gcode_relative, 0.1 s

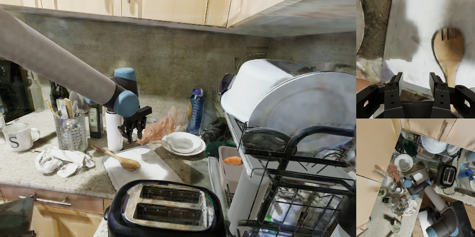R 592 283 105, 14 1 -99, -94 -33 -14, 40. Camera 352 -403 519, 51 77 -39, 85 -51 10

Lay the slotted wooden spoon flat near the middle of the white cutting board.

G91 G1 X-9.3 Y0.8 Z-5.2 A-0.3 B0.8 C0.8 S45.9
